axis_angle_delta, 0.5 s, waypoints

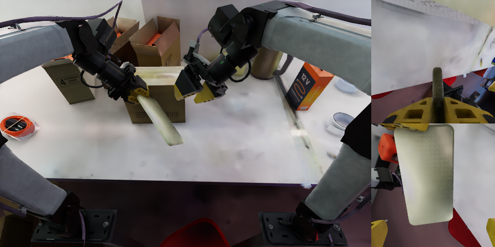R 264 -3 252, -17 71 -69, 56 -51 -66, 93. L 308 132 215, 6 -64 -76, 32 -71 63, 10. Camera -83 0 570, 63 1 -78, 1 -100 -1

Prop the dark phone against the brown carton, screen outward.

right position: -1.3 -0.5 0.5; rotation: -0.09 0.51 0.85 3.0; gripper: 9.4
left position: -2.6 11.1 -7.5; rotation: 0.10 0.69 0.71 30.6; gripper: 0.0
